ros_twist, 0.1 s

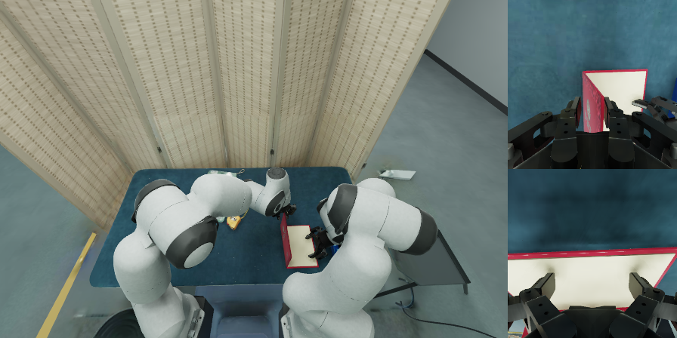R 308 -301 18, -5 54 -84, -100 -6 2, 85. L 397 -162 148, 0 -17 -98, 10 -98 17, 27. Camera -112 -48 1077, 65 3 -76, 6 -100 0

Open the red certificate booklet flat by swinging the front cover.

right_twist: {linear: {x: 0.000, y: 0.000, z: 0.000}, angular: {x: 0.00, y: 0.00, z: 0.00}}
right_gripper: {position: 0.085}
left_twist: {linear: {x: -0.029, y: 0.099, z: -0.042}, angular: {x: -0.34, y: -0.01, z: 0.00}}
left_gripper: {position: 0.031}
